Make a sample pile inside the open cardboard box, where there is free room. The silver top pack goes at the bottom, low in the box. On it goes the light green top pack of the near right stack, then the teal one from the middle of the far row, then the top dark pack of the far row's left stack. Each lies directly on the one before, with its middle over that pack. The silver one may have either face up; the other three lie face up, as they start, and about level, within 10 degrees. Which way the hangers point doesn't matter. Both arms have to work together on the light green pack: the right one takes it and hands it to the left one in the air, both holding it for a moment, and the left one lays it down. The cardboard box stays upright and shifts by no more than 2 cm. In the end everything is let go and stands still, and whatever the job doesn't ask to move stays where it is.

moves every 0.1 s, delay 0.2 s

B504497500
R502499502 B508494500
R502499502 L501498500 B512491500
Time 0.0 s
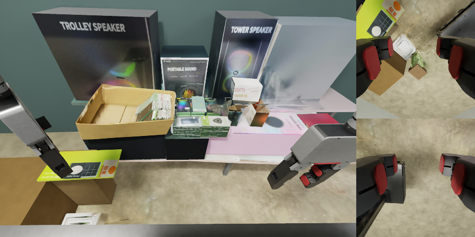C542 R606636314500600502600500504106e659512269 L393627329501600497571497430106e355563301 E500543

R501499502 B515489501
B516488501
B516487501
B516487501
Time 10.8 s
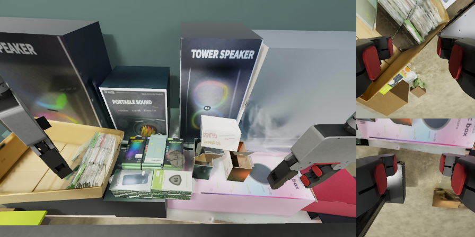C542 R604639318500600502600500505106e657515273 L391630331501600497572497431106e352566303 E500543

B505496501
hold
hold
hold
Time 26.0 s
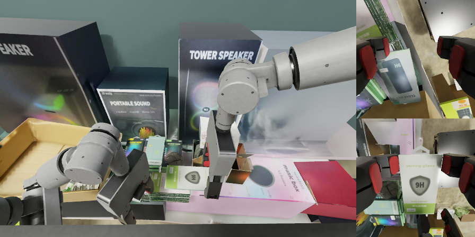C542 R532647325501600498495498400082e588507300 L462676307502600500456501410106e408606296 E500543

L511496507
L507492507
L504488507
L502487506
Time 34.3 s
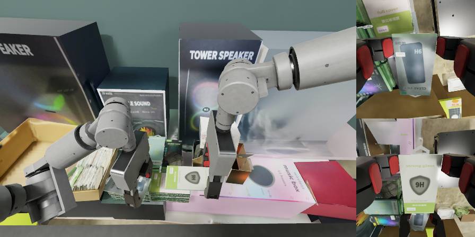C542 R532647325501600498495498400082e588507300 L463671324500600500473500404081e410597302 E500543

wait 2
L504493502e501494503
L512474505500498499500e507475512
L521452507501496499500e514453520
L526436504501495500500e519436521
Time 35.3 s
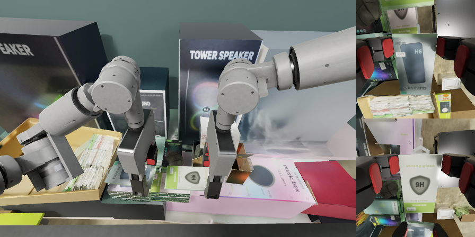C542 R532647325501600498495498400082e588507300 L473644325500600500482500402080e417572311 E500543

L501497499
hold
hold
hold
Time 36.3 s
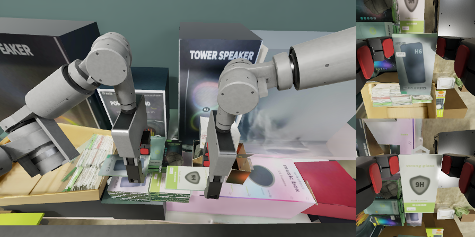C542 R532647325501600498495498400082e588507300 L462639337499600498493498400080e409564313 E500543

L359502557500478501500e426496493
L350499540501478501500e427493486
L351496522501479500500e431492480
L362494504501482500500e440491477
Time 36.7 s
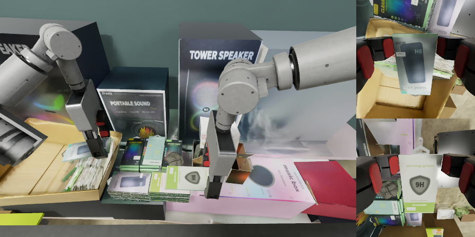C542 R532647325501600498495498400082e588507300 L410641361499600498522498403080e381563311 E500543

L384492491501485500500e450491476
L413493486501488500500e463492480
L449496490501493500500e479496487
L480499496e492499495
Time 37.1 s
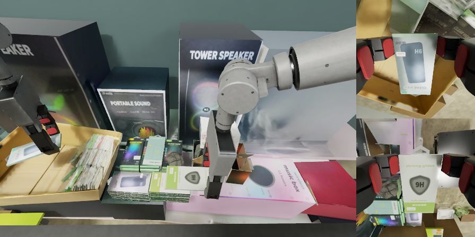C542 R532647325501600498495498400082e588507300 L356639361499600498546499411080e358560303 E500543

L496500500
L500500500
hold
hold
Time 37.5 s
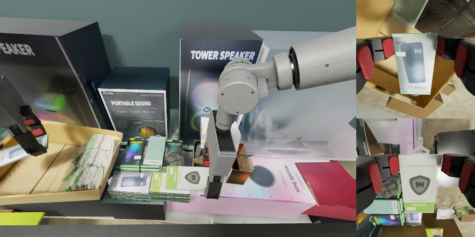C543 R537649323501600498496498400082e593509299 L352640356499600499550500414080e359561296 E500543

L500506502e499501500
L498522506e497504498
L495542509e494509496
L491558509499499499500e493512495
L487568506499498499500e493512494
L483569503500497500500e491514493
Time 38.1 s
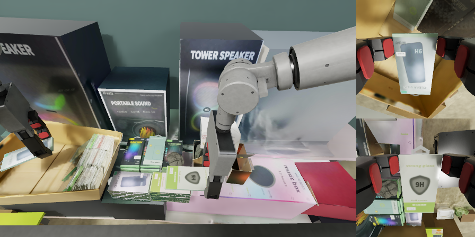C543 R537649323501600498496498400082e593509299 L351652359500600500550500413080e357564295 E500543

L480564499500496500500e492513493
L481551497500497500500e494510494
L487531497500498501500e496507496
L495512498e497503497
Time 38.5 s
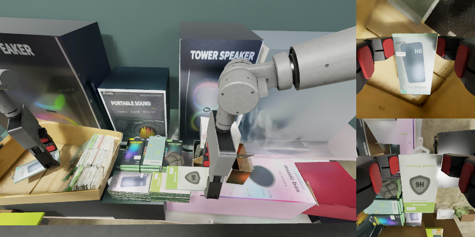C543 R537649323501600498496498400082e593509299 L344679360500600499554499416080e354569293 E500543

L499503499500500500508
hold
hold
hold
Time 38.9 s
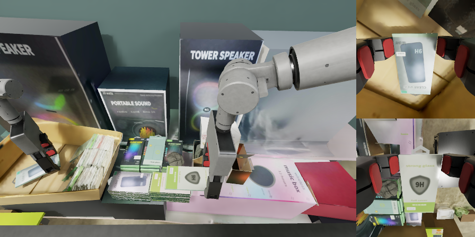C543 R537649323501600498496498400082e593509299 L342685359500600499555499416080e354570292 E500543

hold
L500506501501500500506
L501512501
L500512499
L500510500
L500510500
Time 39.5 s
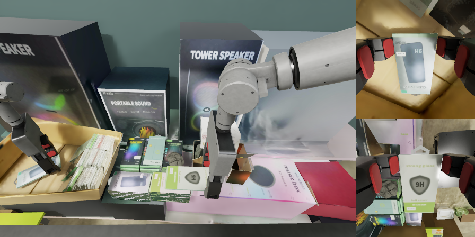C543 R537649323501600498496498400082e593509299 L341687359500600500554500416080e353572291 E500543

L500509500
L500507500
L500503500500500500539
L500500500500500500539
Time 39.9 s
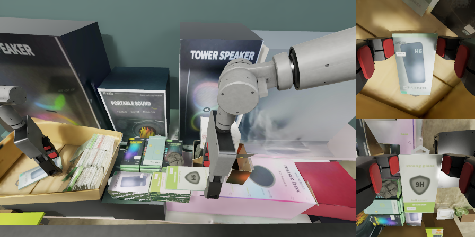C543 R537649323501600498496498400082e593509299 L341691359500600500555500416080e354573291 E500543

L500498500500500500521
L500498500
hold
L500499500501500501500
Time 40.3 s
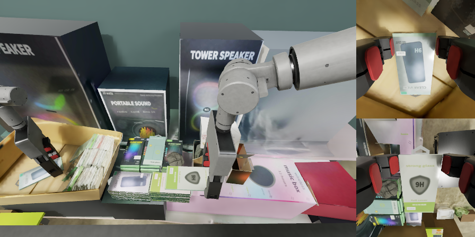C543 R537649323501600498496498400082e593509299 L341691359500600500555500416106e354574291 E500543

L500497500504500503500e483511481
L499496499506499504500
L498496497506499505500
L499496498507500505500
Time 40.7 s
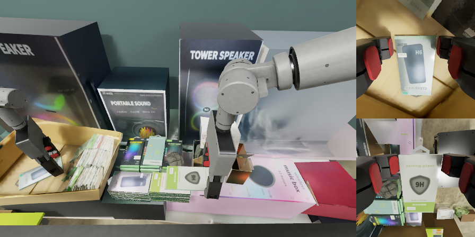C543 R537649323501600498496498400082e593509299 L342690360497600504555505416106e350576287 E500543

L500493499504501503500
L499491497
L500487499498500499500
L501485500495500497500
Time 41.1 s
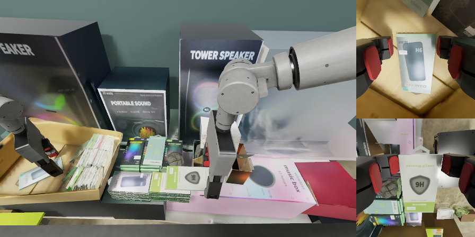C543 R537649323501600498496498400082e593509299 L341688359492599510555513417106e344577279 E500543

L502487501496500496500
L504493502
L502498501
hold
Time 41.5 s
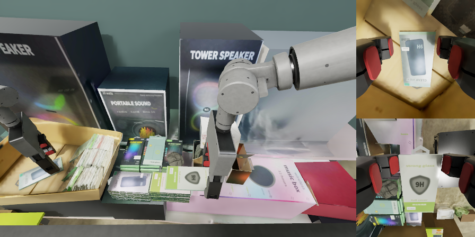C543 R537649323501600498496498400082e593509299 L341683360495600506555507417106e346574284 E500543

hold
hold
L504490501e502497502
L513466502499501500500e504491507
L521437502499502499500e508483511
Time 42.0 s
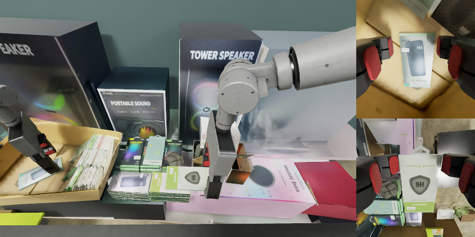C543 R537649323501600498496498400082e593509299 L341682359496600505555507417106e347573284 E500543

L524418500500504499500e508478512
L520415494501504500500e508476511
L514427490e507479509
L507453491500501501500e506486506
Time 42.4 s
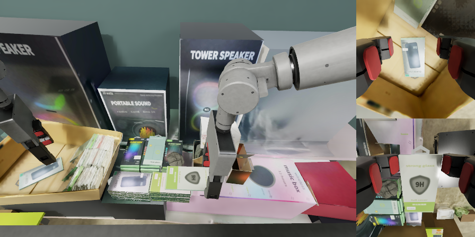C543 R537649323501600498496498400082e593509299 L349656359497600504552505415106e349567288 E500543

L503481496e503494503
L501496499
hold
hold
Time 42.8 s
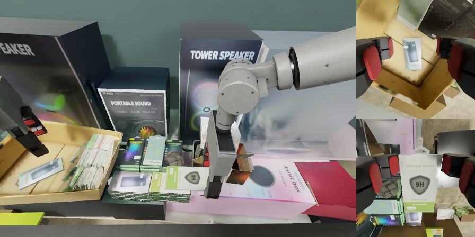C543 R537649323501600498496498400082e593509299 L353640357497600505550506414106e352562291 E500543

hold
L507501502500501500500e502501502
L526504505499504499500e510503508
L552508507498507498500e521505516
L578510507498510498500e532507522
L598509504497512498500e543507526
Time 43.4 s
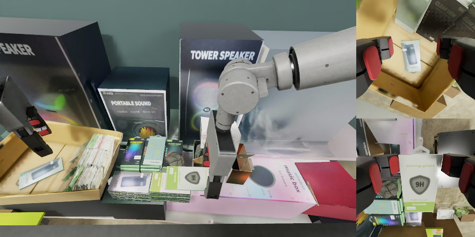C543 R537649323501600498496498400082e593509299 L360641358497600504548505412106e355562294 E500543

L613508497497514498500e553505528
L622505487497516498500e560504526
L625502476497518498500e566502522
L622498466498518499500e570499516
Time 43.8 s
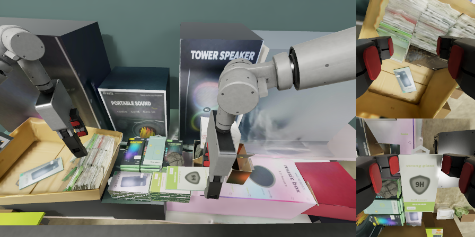C543 R537649323501600498496498400082e593509299 L402645359501600500531500405106e373565304 E500543

L615494456499518500500e571496510
L605491450500517501500e569494504
L590490447501516501500e564493498
L574490449501514501500e555493494
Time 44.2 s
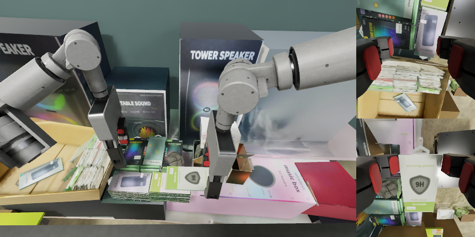C543 R537649323501600498496498400082e593509299 L451644345501600497507497400106e401564311 E500543

L557491455501512501500e545493492
L541493466502509500500e533494493
L523496479501505500500e518497495
L508498492e507499498
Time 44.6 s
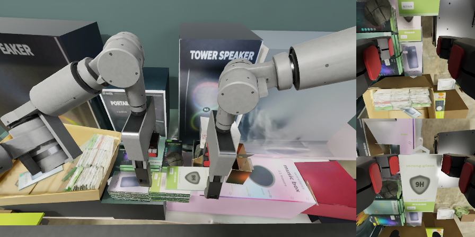C542 R532647325501600498495498400082e588507300 L476637328500600499486499401106e418559312 E500543

hold
hold
hold
hold
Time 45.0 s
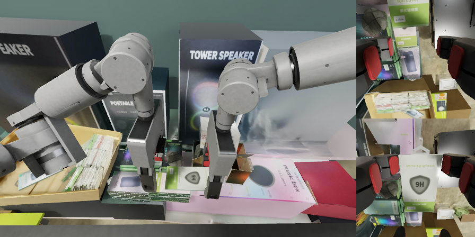C542 R532647325501600498495498400082e586508300 L480637325500600499483499401106e422558311 E500543

R489499499500501500500e490501499
R463498495500503500500e467505496
R442497488500504500500e450509492
R448498484500503500500e457509491
R476499490e481504495
R496500497
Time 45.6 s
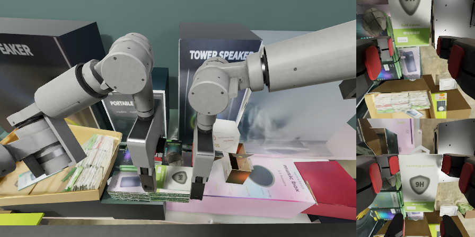C542 R516645323500600499490499400082e576509298 L480637325500600499483499401106e422558311 E500543

hold
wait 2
L499507499500500499500e495510501
L497520497500499496500e487529501
L496523495499499496500e485534501
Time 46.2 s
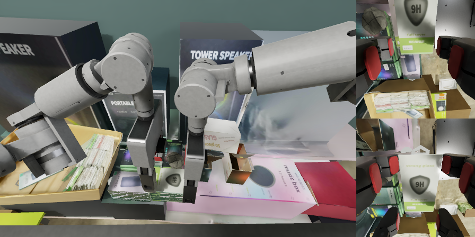C543 R518647319500600499490499400082e577513296 L485639323500600500484500401106e426562308 E500543

L496513497e492518500
L499503500
hold
hold
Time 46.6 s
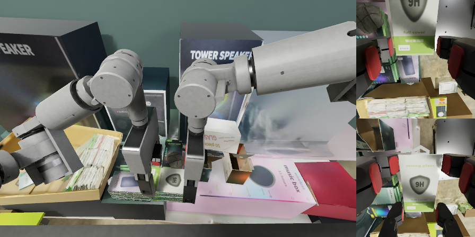C543 R518647319500600499491499400082e577513296 L483646321503600499486499401106e422570309 E500543

hold
L501502499
L501504499
L501504500
L502503500501500499500e503510497
L502503500e503511497
L501503499
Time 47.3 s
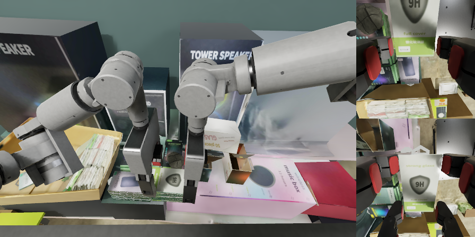C543 R518647319500600499491499400082e577513296 L484647322504600499485500401106e423571308 E500543

hold
L500501500
L500502500
L500502500
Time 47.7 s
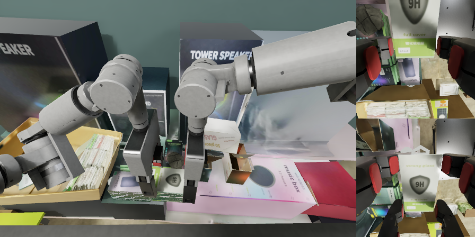C543 R518647319500600499491499400082e577513296 L484648321505600500486501401106e423574308 E500543

L500503500
L500503500
L500502500
L500502500
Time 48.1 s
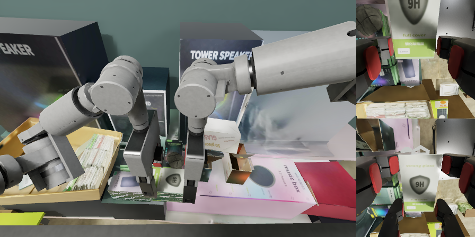C543 R518647319500600499491499400082e577513296 L484648321505600500485500401106e423574308 E500543

L500502500
hold
L500501500500500500495
L500501500500500500495
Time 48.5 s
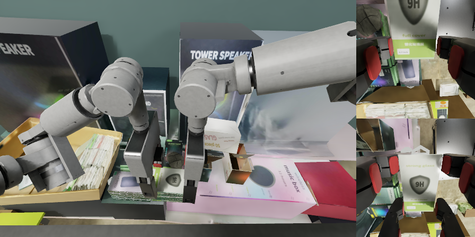C543 R518647319500600499491499400082e577513296 L484649321505600500485500401106e423575308 E500543

L500501500500500500495
L500501500500500500495
L500501500500500500495
L500500500500500500495
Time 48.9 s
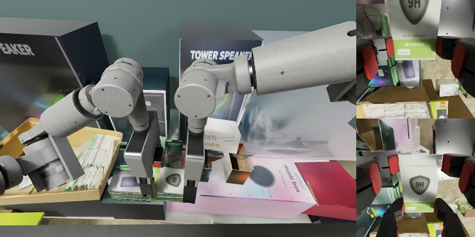C543 R518647319500600499491499400082e577513296 L484649321505600500486501401091e423575307 E500543

L500501500500500500495
L500501500500500500495
L500501500500500500495
L500501500500500500495
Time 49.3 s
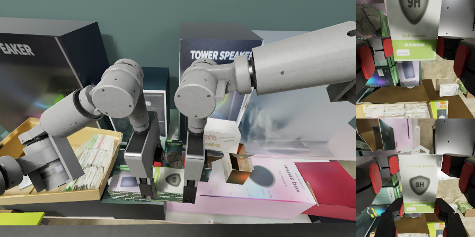C543 R518647319500600499491499400081e577513296 L484650321505600500486501401087e423575307 E500543

L500500500500500500495
L500500500500500500508
hold
hold
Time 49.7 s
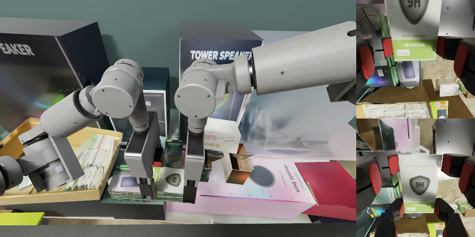C543 R518647319500600499491499400081e577513296 L484650321505600500486501401086e423575307 E500543

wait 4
R500499499500500501536
R500498499500500501536
R500498500500500500516
R499497500
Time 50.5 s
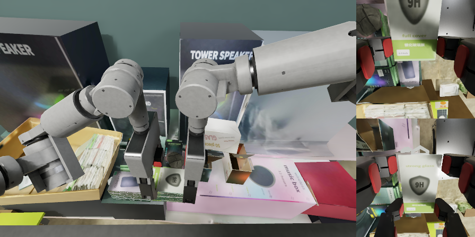C543 R518647319500600499491499400097e577512296 L484650321505600500486501401086e423575307 E500543

R500498500
R500498500
R500498500e496496495
R500497500e496495494
